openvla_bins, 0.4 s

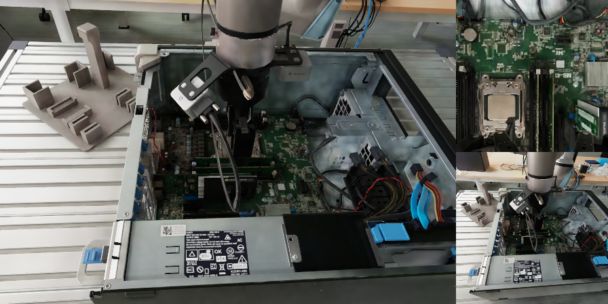R 14 -10 547, -4 68 73, 7 73 -68, 61. Camera 486, 7 -66 -75

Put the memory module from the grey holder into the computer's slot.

128 105 97 128 128 128 178
